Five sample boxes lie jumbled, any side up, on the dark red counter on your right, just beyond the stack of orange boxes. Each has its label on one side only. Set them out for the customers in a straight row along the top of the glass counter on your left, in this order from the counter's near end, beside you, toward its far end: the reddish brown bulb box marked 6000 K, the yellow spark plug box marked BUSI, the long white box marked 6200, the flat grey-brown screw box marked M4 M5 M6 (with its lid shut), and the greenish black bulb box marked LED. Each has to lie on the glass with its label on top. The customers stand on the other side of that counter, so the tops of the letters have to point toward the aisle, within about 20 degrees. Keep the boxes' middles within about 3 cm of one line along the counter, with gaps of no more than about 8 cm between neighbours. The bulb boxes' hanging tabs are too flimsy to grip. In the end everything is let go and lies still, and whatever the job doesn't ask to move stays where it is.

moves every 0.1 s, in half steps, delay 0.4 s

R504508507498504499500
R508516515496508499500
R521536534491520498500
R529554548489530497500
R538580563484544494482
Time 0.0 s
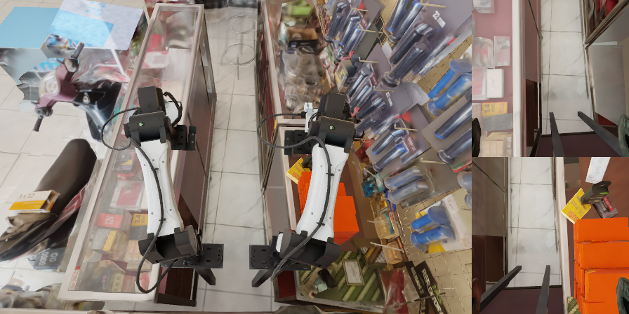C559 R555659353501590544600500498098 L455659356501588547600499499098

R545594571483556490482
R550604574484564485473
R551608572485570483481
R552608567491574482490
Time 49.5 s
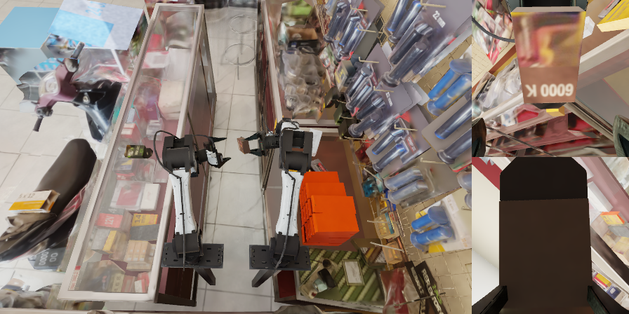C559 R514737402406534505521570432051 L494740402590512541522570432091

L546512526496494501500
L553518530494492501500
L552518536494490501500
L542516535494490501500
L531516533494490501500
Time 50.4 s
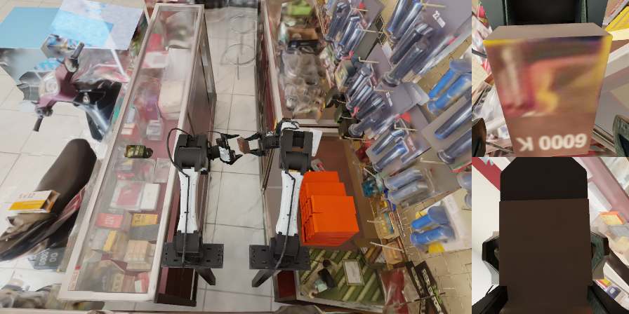C559 R514737402406534505521570432051 L509740406592511538520571432091

L494510510496492501500
L494510510496492501500
L494512508497492503500
L494510508499492502500
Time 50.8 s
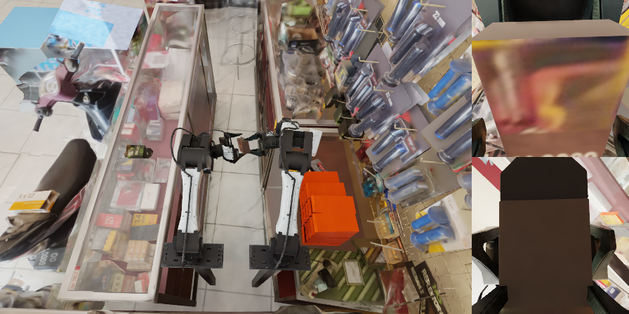C559 R514737402406534505521570432051 L512741408591511540521570432091

L495510505
L497508503498496500487
L498506500498498500487
L500502500500500500494
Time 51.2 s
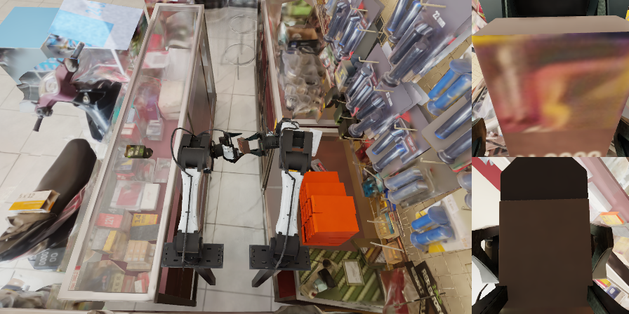C559 R514737402406534505521570432051 L511741409591512541522570432091

hold
hold
hold
L500500498500500500491
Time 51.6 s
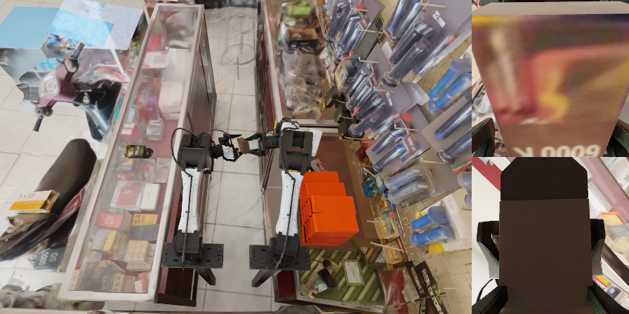C559 R514737402406534505521570432051 L511742410590513543523569432079

L500500498500500500491
L500500500500500500495
hold
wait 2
L500500498500500500467
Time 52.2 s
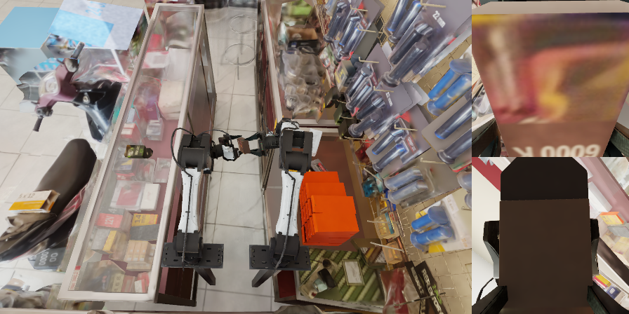C559 R514737402406534505521570432051 L511742410590513543523569432070

L500500500500500500467
L500498500500500500483
L500498500500500500487
L500498500500500500487
L500498500500500500487
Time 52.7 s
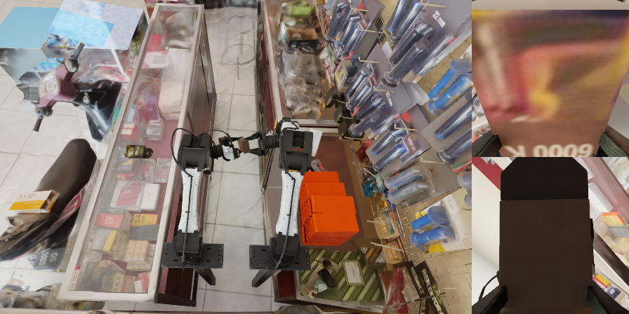C559 R514736402406534506521571433051 L511743410590513543523569431051

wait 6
R500502500498500500532
R500504500498500500532
R500502500498500500520
hold
hold
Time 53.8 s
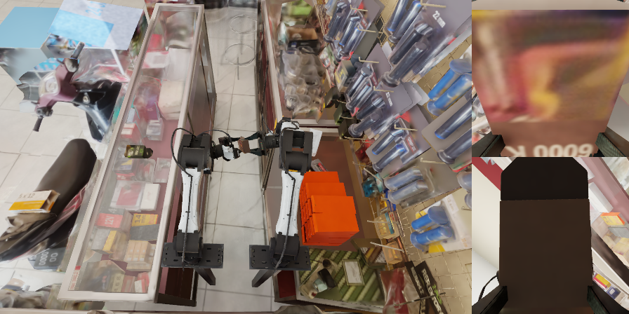C559 R514736402406534506521571433056 L511743410590513543523569431052

hold
R507498502 L491496498496500499490
R513492503502500500500 L483492498489498499490
R532488504 L465484492477494498490
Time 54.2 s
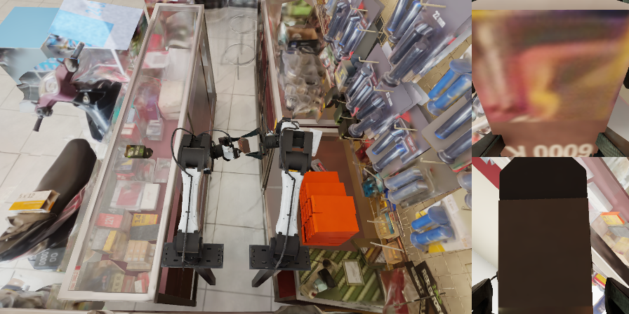C559 R514736402406534505521570432081 L511743410590513543523569431052

R548488500506500499500 L450468490470490497490
R571490505510500498500 L422452487461484493490
R587500503509500496500 L408448478454480491490
R589534492506488476500 L402448465449476486490
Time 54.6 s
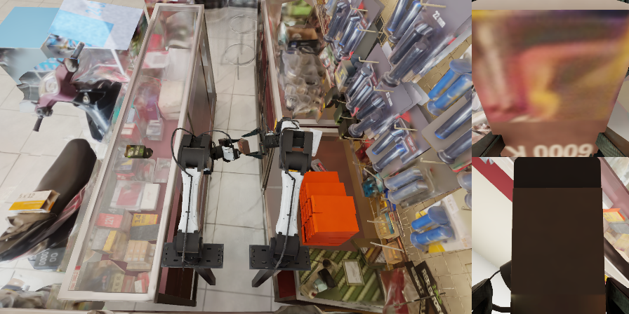C559 R514735401406534504522568430081 L511745408589516542523564427052

R584560483506476457500 L405448458449474484490
R581576478501470440516 L407452451448472482490
R584584473497468433516 L408456447448470482490
R594586472490472426508 L408460445450466482490
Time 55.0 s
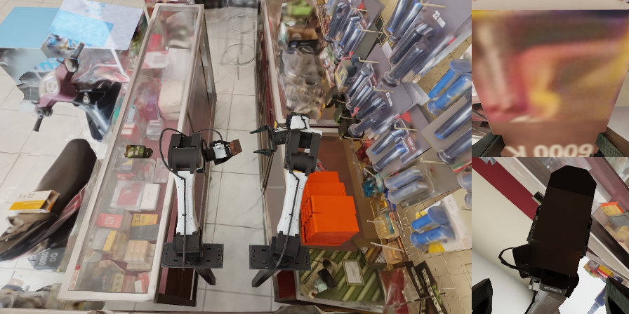C559 R525728401407536503523566429081 L496744402584529545535534413052

R605590474485476425500 L408462445452462483490
R618586479484484421500 L405468443452458483490
R628582482484490421500 L403472444452456483490
R639574488484498421500 L401478442455452485490
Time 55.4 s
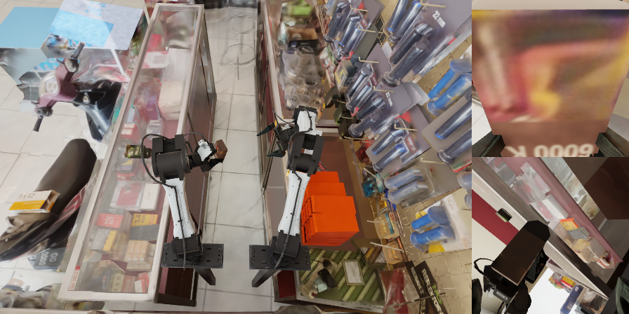C559 R535733400420559494549559435097 L483741393579539547550502414052

R647570496486502421500 L401482442455450486490
R647568496488510429500 L402486438455448486490
R645568494491516438500 L400490437456446488490
R627566487491518455500 L399494433456446490490
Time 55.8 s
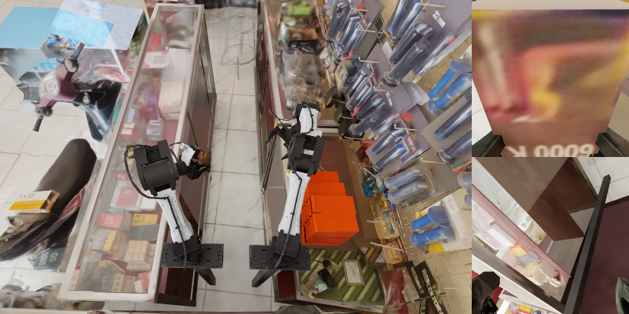C559 R549739398448584485572534440097 L468739381571548551568470433052

R609568483490520469500 L396496431456444490490
R578564481492516484500 L395500427457444492490
R551560483494512491500 L395502425457444494490
R530546486495506495500 L392502422458444498490
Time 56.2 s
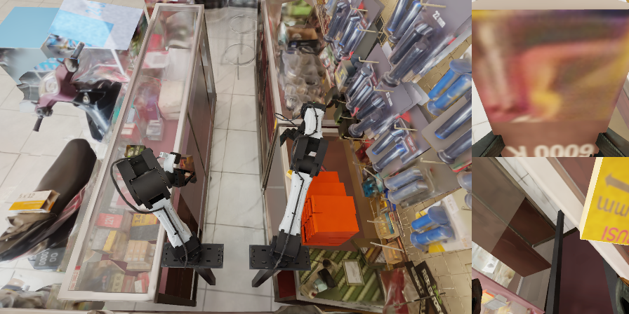C559 R570745400479597486577507436097 L450739366559560554580446473052

R514542482491504498500 L385500422459444500490
R510540481491502498500 L381496419460444504490
R510540481492502500500 L379498413460444504490
R510538481492502500500 L385498403460444504490
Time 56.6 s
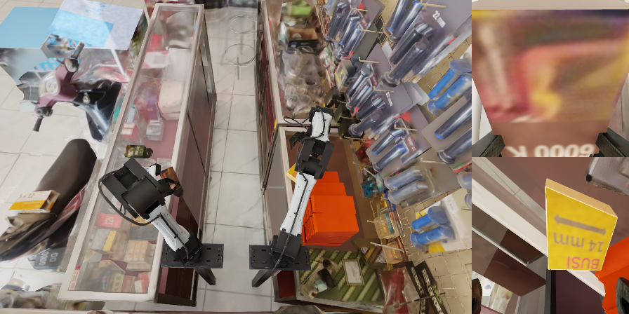C559 R579749399484598487573503432097 L436742351548572551577438515052

R510534483491502498500 L387500396458446504490
R508532483492502500500 L395504386458448504490
R507524488494502500500 L398508381457448502490
R505510495 L408514371457448501490
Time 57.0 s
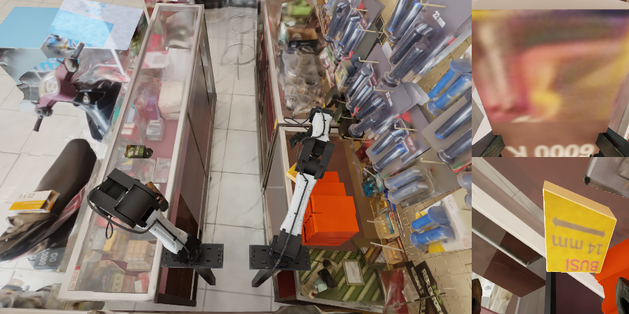C559 R579750399484598487573503432097 L422743337537581545567443548052

L414516365454450499490
L425518358454450499490
L428516353454452499490
L439516355456454499490
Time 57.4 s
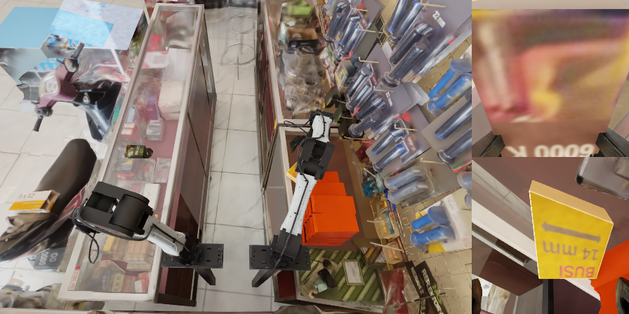C559 R580754397484597484572500431097 L407743319525590535549457576052

L446516357458458498490
L457516377465464499490
L465516393469470500490
L474514422475478500490
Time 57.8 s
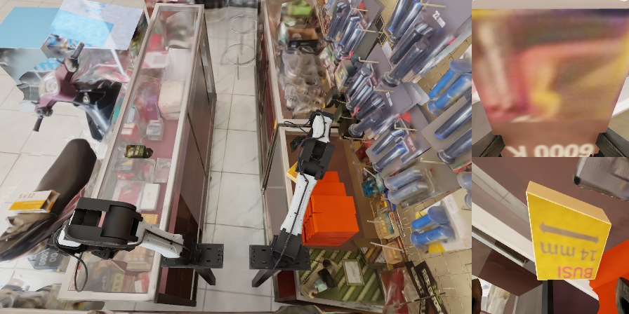C559 R581754397485597483572500431097 L395746294519597518522478595052

L479514441482484501490
L482510463488490501490
L483506475492494502490
L482502484495496503490
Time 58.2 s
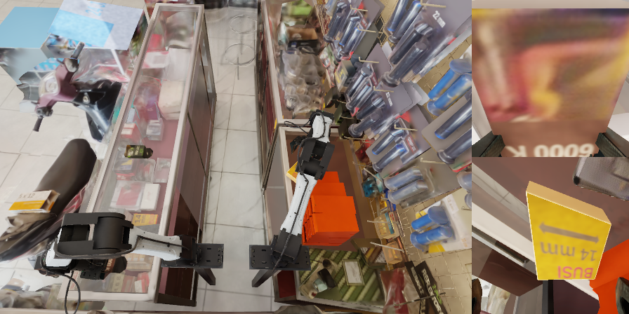C559 R581754397485597483572500431097 L391748279518598506507492599052

L480500486497496503490
L482502486
L483502488
L491502490
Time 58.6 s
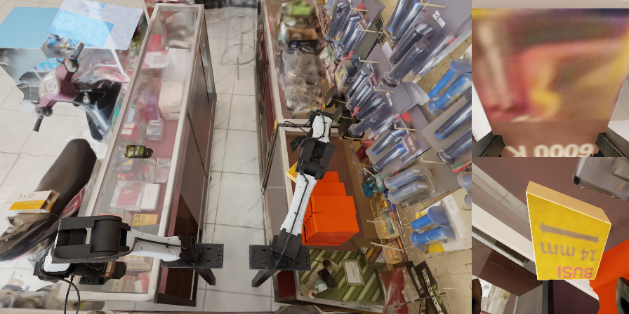C559 R581754397485597483572500431097 L391750275520598503503497600052

L492500494
L495500497
hold
hold
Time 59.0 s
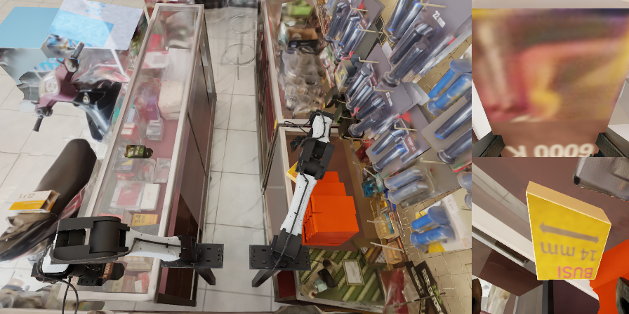C559 R581754397485597483572500431097 L389750274519598502502498600052

hold
R502508500 L500508498500502502490
R504518499 L498516499
R518542489500498498500 L502532500501504506490
